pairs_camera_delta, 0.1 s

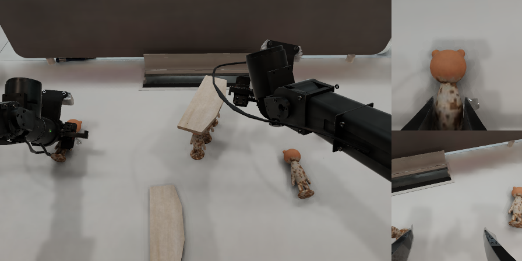R 167 -83 666, 20 -21 96, 97 19 -16, 79. L -326 20 754, 6 16 99, 99 8 -7, 30. Camera 603, 0 -66 -75

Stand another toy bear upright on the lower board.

R: position x=+61 y=+9 z=+26 rotation rx=-5.9 ry=+2.1 rz=+5.4 grip=-7 | L: position x=+47 y=+27 z=-37 rotation rx=+2.0 ry=-0.2 rz=-0.2 grip=-30
